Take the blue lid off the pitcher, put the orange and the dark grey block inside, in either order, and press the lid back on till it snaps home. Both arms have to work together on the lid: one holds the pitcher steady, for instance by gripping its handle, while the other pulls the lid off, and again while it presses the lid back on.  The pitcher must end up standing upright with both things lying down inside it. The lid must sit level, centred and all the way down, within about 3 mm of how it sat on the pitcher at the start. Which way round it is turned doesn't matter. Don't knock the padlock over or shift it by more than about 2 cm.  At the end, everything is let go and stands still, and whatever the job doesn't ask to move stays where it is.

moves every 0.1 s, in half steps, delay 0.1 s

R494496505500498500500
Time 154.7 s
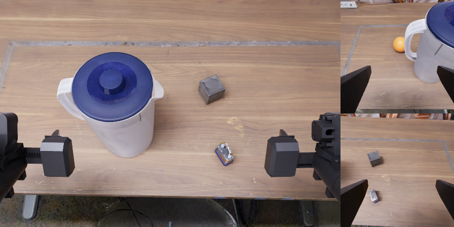C564 R562631301498564577600501502086 L439632301500564577600501499087

R474486516501492502500
R447470533504482502500
R419458547506474501500
R394452557508468501500
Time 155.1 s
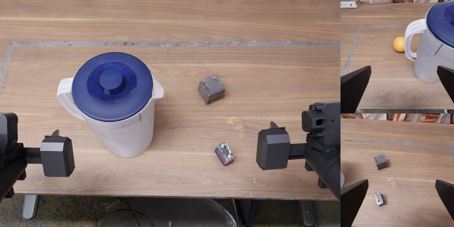C564 R555628305491563577599501510086 L439632301500564577600501499087

R370448558510462502500
R349448552508458504500
R335452543508458504500
R326458529508458504500
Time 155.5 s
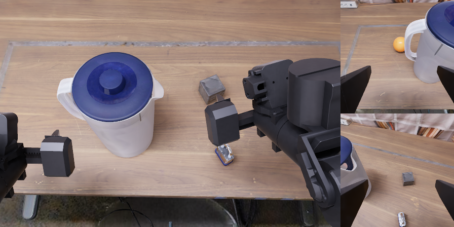C564 R528619316470559575593502536086 L439632301500564577600501499087

R325464515509458505500
R331472500508460504500
R348478489507464505500
R371484483505470503500
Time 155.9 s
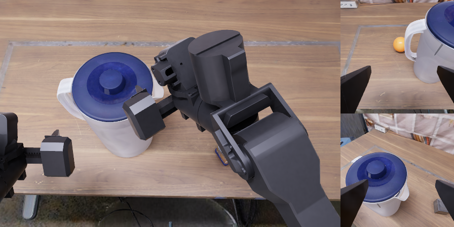C564 R497613319450554568582502558086 L439631301500564577600501499087

R405488484505478503500
R442496488503486503500
R477498493501494502500
R496496498
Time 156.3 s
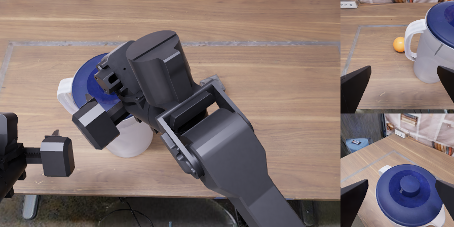C564 R476612316438551560571503571086 L439631301500564577600501499087

hold
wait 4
L499498506
L493496521497496497500
L486494540495490494500
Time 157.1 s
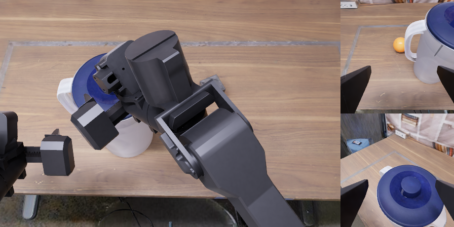C564 R476611316438551560570503571086 L439631301500564577600501499087

L478496559492486491500
L470498575492482491500
L463506588491478489500
L458514598492476486500
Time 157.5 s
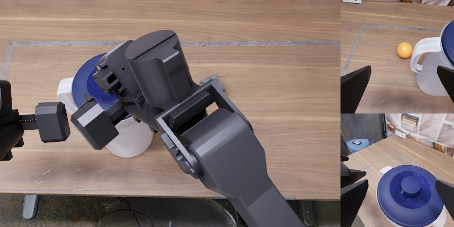C564 R476611316438551560570503571086 L434631314496568573599495509087

L453526602490476485500
L449536600490476485500
L447546594492476486500
L447552584490476488500
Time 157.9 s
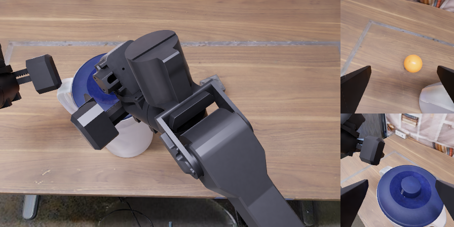C564 R476611316438551560570503571086 L425636332491573568596488525087

L450554571491478489500
L458550557492482491500
L469542541497486493500
L480524523499492496500
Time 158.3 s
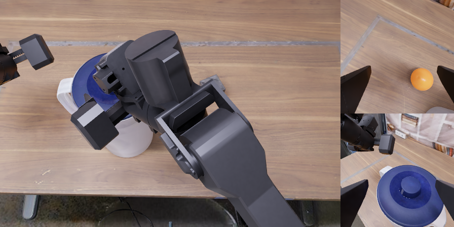C564 R476611316438551560570503571086 L416647346488578562590483540087

L492510509
hold
hold
hold
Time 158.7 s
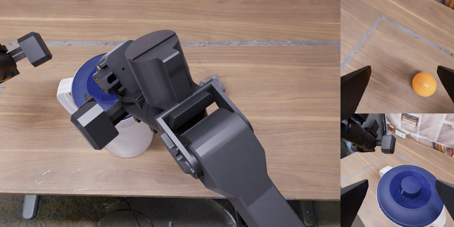C564 R476611316438551560570503571086 L413650349487578561588481544087

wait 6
L512516503495506497500
L546558512487524487500
L585602516480542475500
L606626510475552466500
L598612501478546466500
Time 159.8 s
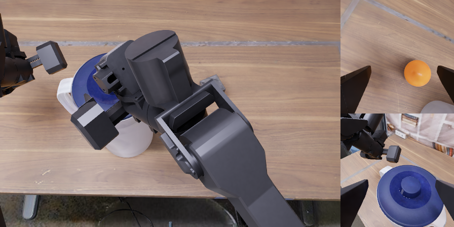C564 R476611316438551560570503571086 L421660351502583556592476532087

L569572496486532476500
L530528499495514491500
L506504501
hold
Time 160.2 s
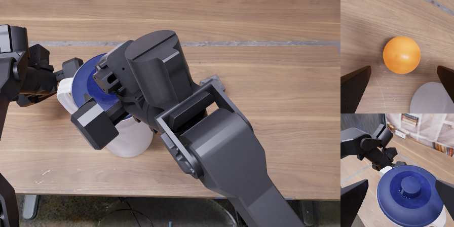C564 R476611316438551560570503571086 L436676350528586543592462514087

hold
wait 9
L511530517
L535592546
L541614551
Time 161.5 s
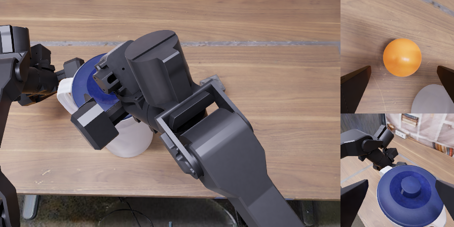C564 R476611316438551560570503571086 L436677352528586543592463514087

L524572527
L505514506
L496494501
hold
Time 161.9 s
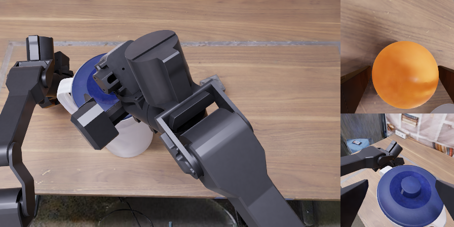C564 R476611316438551560570503571086 L442692358528586543592463514087

hold
hold
L500502500499500498460
L500500500499500498460
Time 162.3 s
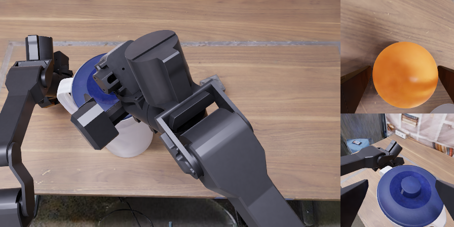C564 R476611316438551560570503571086 L441692358528586543592463514080

L501500502500500500460
L500500500500500500460
L499502498500500500460
L502502499500500500460
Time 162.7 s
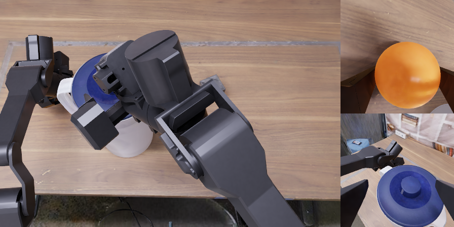C564 R476611316438551560570503571086 L442692358528586543592463514068

L500488500
L500476500
L501468502
L501470502
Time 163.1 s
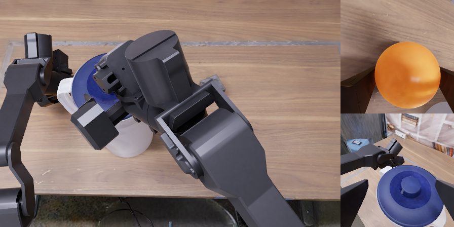C564 R476611316438551560570503571086 L442691358528586543592463514068

L500484500
hold
hold
hold
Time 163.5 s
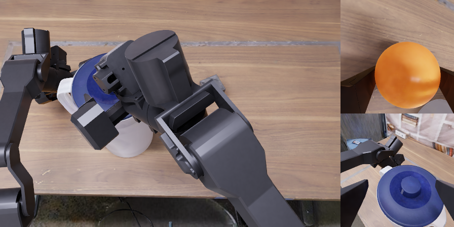C564 R476611316438551560570503571086 L442687358528586543592463514068

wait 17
L493498498
L475498494503496503490
L450498486504492505490
L427500476505488509490
L413500465506486511490
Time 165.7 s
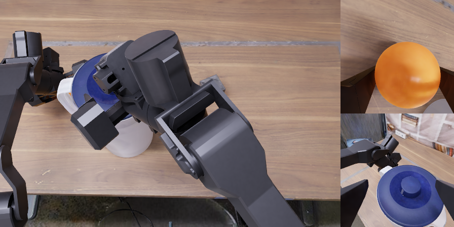C564 R476611316438551560570503571086 L437686356526586545592464516068

L406498453507486512490
L402500442507484515490
L406502434505484516490
L414506428504484515490
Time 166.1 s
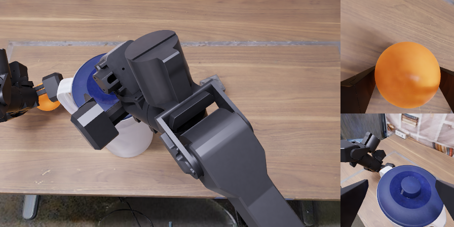C564 R476611316438551560570503571086 L416686346511585551593472525068

L425508429504486512490
L440508435503488510490
L459506449502490509490
L477504468502494506490
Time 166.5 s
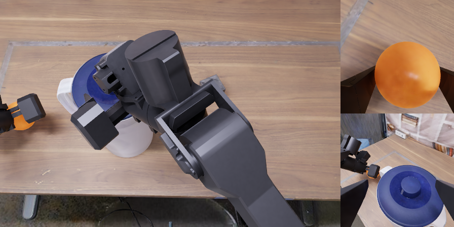C564 R476611316438551560570503571086 L402686333499584554592479533068

L490502488
L499502496
L503502500
hold
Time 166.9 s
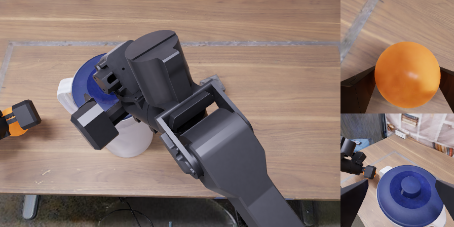C564 R476611316438551560570503571086 L400686330497583555592481534068

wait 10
L507502497498502501490
L532502492500508503490
L562506481501514507490
L589508470502520512490
L603512459501524514490
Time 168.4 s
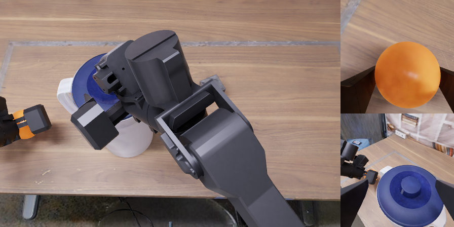C564 R476611316438551560570503571086 L409687327498583555595483528068

L610516445501526514490
L610516435504528515490
L600520430504528515490
L587522430504526515490
